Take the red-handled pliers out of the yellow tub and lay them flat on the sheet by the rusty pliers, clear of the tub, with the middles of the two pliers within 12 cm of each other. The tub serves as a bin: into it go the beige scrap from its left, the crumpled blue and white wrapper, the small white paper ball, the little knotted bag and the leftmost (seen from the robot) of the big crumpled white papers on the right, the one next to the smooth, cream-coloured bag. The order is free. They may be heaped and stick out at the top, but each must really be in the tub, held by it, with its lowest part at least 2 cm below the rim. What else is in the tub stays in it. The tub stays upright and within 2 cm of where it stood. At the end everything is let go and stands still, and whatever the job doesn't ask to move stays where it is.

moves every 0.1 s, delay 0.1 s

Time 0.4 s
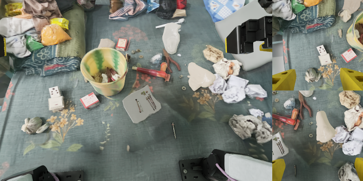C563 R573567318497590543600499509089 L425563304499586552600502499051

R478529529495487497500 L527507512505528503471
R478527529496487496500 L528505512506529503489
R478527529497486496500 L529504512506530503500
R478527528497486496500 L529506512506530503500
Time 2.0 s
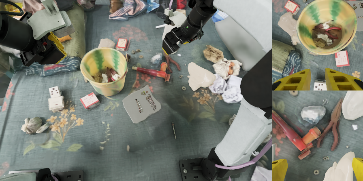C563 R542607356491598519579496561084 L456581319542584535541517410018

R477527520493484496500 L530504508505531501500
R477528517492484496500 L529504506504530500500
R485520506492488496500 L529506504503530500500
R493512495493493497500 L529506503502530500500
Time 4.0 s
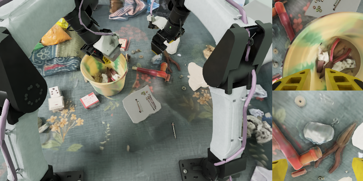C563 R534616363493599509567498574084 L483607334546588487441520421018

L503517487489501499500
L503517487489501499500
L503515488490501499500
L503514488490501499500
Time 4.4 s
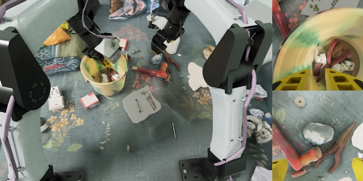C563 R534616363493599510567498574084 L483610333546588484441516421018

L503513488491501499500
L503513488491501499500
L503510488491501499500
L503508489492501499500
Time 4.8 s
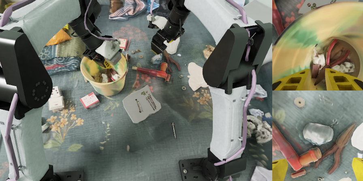C563 R534616363492599510567498574084 L483613333545587482441514420018

L503506489492501499500
L503504489493501499500
L503503489493501498500
L503502489493501498500
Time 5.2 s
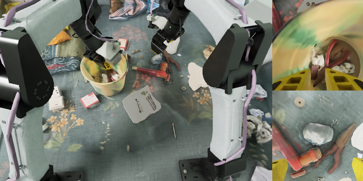C563 R534616363492599510567498574084 L483614333545587481441513420018

L503502489494501499500
L503500490495500499500
L502498493497500499500
L501498495
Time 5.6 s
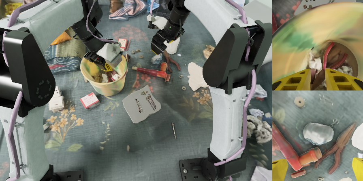C563 R534616363493599510567498574084 L484615331545586477440510420018

L500499497
hold
hold
hold
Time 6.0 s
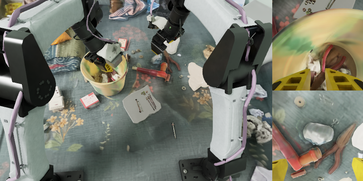C563 R534616363493599510567498574084 L484615330546585476440509420018

hold
L499498501
L499498501
L499498501
R498509501500502500500 L499511501
R497519501500504500500 L498523501
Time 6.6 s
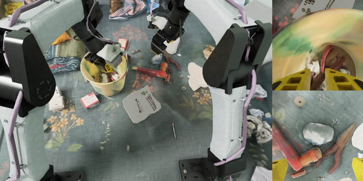C563 R534617363493599509567498574084 L484616329546585475440508420018

R496529502500505500500 L498535503
R494531505502505500500 L499538508505500498500
R492529510504504501500 L501533512507500498500
R491530512505503501500 L502529513507501498500
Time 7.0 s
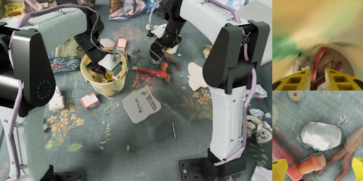C563 R534628361494600506570500571084 L483627326545585471440505420018

R492527512505502501500 L502523514507501498500
R493526510504501501500 L502523512505501499500
R493521509503501501500 L501525508503500499500
R494516509503500500500 L501526507
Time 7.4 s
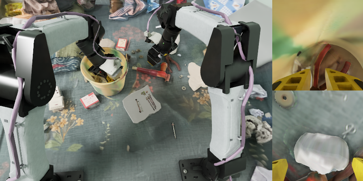C563 R533637363493599508571499570084 L484632328546585475440509420018

R494509507 L500522506
R495505504 L501516506
R497503503502501500495 L500511505501500500481
R499503502501501500495 L500509504501500500481
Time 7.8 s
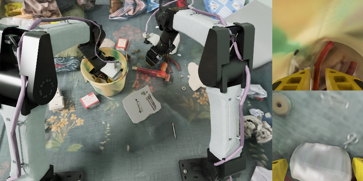C563 R532639364493599509571498571082 L484635329546585476440510420014

R499502501501501500491 L500508503501500500491
R499501501500501500491 L500508503501500500492
R499500500500501500491 L500508503501500500492
R499499501500500500491 L500508503
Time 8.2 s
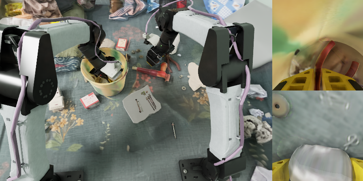C563 R532640365493599510571498570069 L484635329546585476440510420009

R499499501500500500491 L500508503
R499499501500500500491 L500507503
R499499501501500500491 L500507503
R499499501501500500495 L500507503
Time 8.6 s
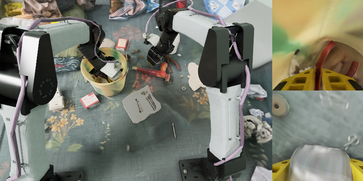C563 R532640365493599510571498570062 L484635329547585476441510420009

R499499501501500500495 L500507503
R499493501500500500495 L499503503
R499488502500500500506 L499499504
R498478503 L499495504
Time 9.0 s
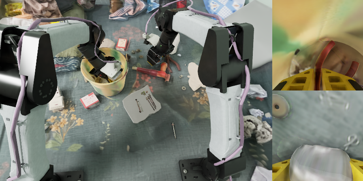C563 R532639365493599510571498570062 L484635329547585476441510420009

R499474501 L500491504
R500475499 L500488503
R500472496 L500481503
R500467496 L499473503
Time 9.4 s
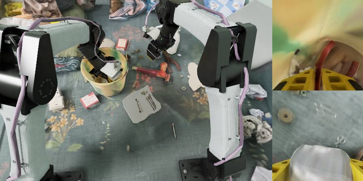C563 R531631367493599512571497570062 L484635329547585476441510420009

R501476495 L499474503
R502487492497500499500 L498477500
R503499489495500499500 L498482498
R503501491496500499500 L498483497
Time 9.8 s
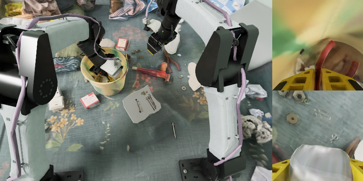C563 R530624368492599513571496570062 L484633330547585477441511420009

R502500494 L499483498
R502500495 L499484498
R501500497 L499485498
L498489498
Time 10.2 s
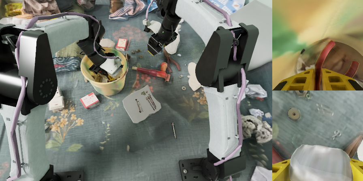C563 R531625367493599510571498570062 L484631330547585476441511420009

L498491498
L499492500
L500492502
L501493502
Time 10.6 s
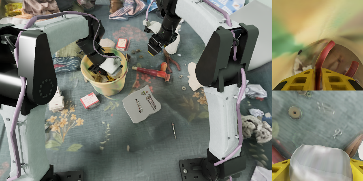C563 R531625366493599510571498570062 L484630329546585475440508420009

L501495502
hold
hold
hold
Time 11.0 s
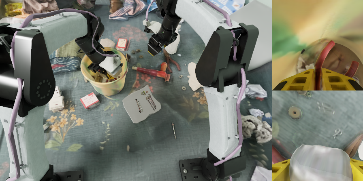C563 R531624366493599510571498570062 L484628330546586476440510420009

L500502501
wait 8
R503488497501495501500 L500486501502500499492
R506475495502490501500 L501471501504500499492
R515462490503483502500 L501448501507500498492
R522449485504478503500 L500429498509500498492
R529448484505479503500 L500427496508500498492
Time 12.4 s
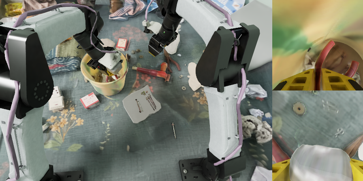C563 R532622364492599508562499578062 L484618332548586483441517421002

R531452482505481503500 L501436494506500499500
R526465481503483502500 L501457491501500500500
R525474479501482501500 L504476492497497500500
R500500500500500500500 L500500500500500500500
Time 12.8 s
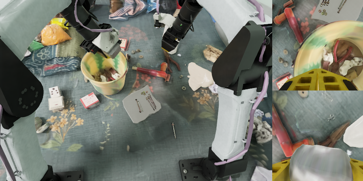C563 R541611361488599511549496587062 L485599334550587493441527424000

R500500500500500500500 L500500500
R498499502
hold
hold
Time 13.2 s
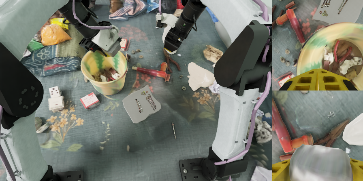C563 R542611362488599510550497587062 L485598334550586493441528424000

hold
R510494494501495500500 L501511497496500500515
R520489488501490501500 L501522495492500500515
R529482481502485501500 L502534493488500501512
R536470480504483502500 L503545490484500501500
R538462479506481503500 L503554490482500501500
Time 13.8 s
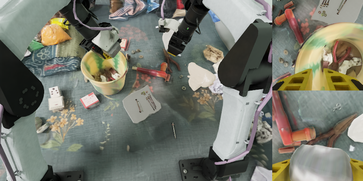C563 R549612357488599507541499591062 L485602333549587489441524423014

R535463477505479503500 L504555490483499500500
R523474478503483502500 L504540492488499499500
R519480478501483502500 L504534495493500499500
R517482478500484502500 L505531498496500498500
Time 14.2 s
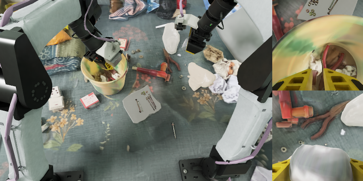C563 R558604354485598510527495596062 L484613331548585479441514421014

R517481478500485502500 L504533498497500499500
R516481480501489502500 L504530498497499499500
R513480481501491502500 L504522499497499499500
R510482482501491502500 L504516499497500499500
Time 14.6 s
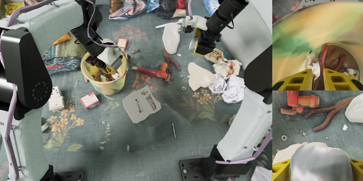C563 R563602351484598508517495598062 L484618331548585479441514421014

R509484483500492502500 L504514498497500499500
R509485484500493502500 L504513497496500499500
R508484484500494502500 L504513497496500499500
R507483485501495502500 L504513497496500499500
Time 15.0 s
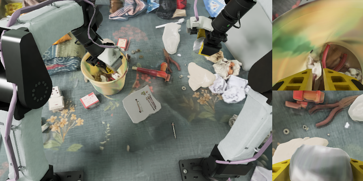C563 R566601349483598506510495599062 L485619331548585479441514421014

R507482485501495502500 L503512497496500499500
R506482486502496502500 L502509497497499499500
R504484488501497502500 L501504497
R502485489 L500501499
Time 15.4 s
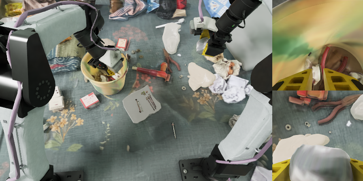C563 R568599348482598506507495600062 L485622330549584477441512420014

R500487490
R500487491
R500487491
R500488492
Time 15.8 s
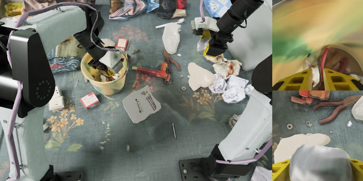C563 R568598346481598506505495600062 L486622330549584477441512420014

R500491494
R500497497
R500502499
R500504500
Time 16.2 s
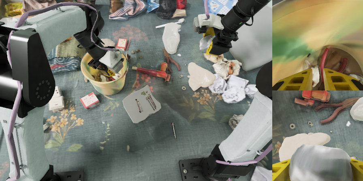C563 R568595345481598507505493600062 L486622330549584477441512420014

R500504501
R501504501
R500504501
R500504501
R500504501
R500504501
R500504501
R500504501
R500503501
R500503501
R500503501
R500502501
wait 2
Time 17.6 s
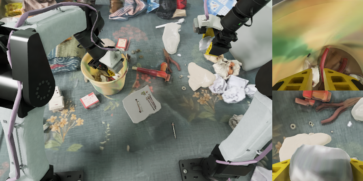C563 R568596345480598506505495600062 L486622330549584477441512420014

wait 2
L501510500
L501521500
L500530499
L500537497
L500534499
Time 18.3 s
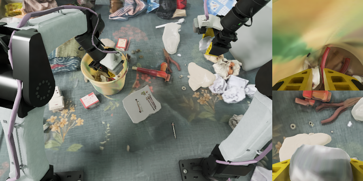C563 R568596345480598506505495600062 L486627330549584477441513420014

L500531500
L500530500
L500529497
L500529496
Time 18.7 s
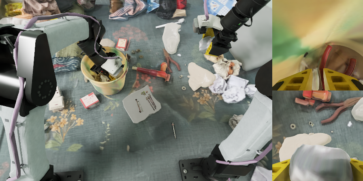C563 R568596345480598506505495600062 L486632331550584479441514420014

L499529496
L499524495497500501500
L499520494497500501500
L499516494497501501485
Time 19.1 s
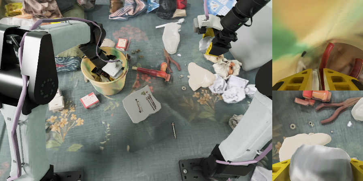C563 R568596345480598506505494600062 L486635331550584479441515420014

L499516494497501501485
L499516494497500501500
L499517495497501502500
L498516495497501502500
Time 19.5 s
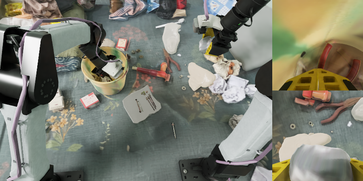C563 R568596345480598506505494600062 L486635331550584479442515420000

L498516495498501502500
L498513495498501502500
L498510495497501502500
L498507495497501503500
L498503495498501503500
L498498495497501503500
L498492495497501503500
L498492495498501503500
L498492496
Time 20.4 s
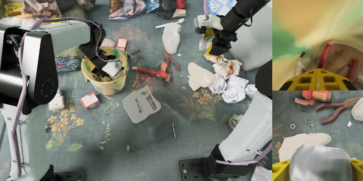C563 R568596345480598506505494600062 L486635331550584478442514420000

L498494496
L499494496
L499494496
L499493496
L499493497
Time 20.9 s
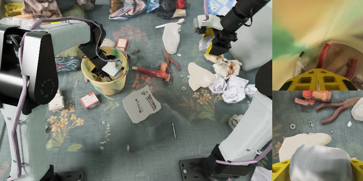C563 R568596345480598506505494600062 L486635331549584478441513420000

L500494498
L500495499
L500496500
L500496501
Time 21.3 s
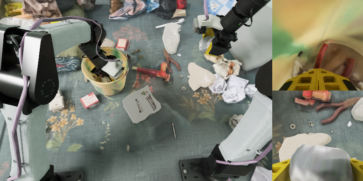C563 R568596345480598506505494600062 L485634330548584476441511420000

L501496501
L501496502
L501497502
L501497502
L500497502
L500497502
L500497501
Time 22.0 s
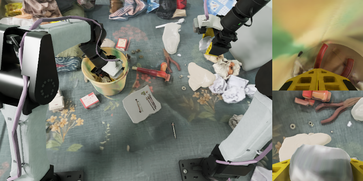C563 R568596345480598507505494600062 L486634330548584476441511420000

hold
hold
hold
hold
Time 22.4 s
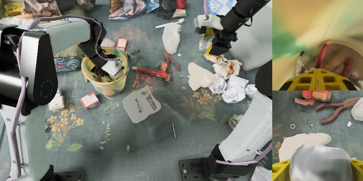C563 R568596345480598507505494600062 L486633330548585477441512420000

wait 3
L498505502502493503515
L496507504504486506515
L495507504504487506512
L498505507504490504500
L500508508503495502500
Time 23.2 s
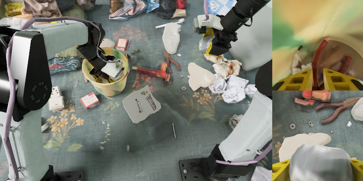C563 R568596345480598507505494600062 L485633330547587484448512415014

L499513505501497502500
L499514503
L499517501
L498519500
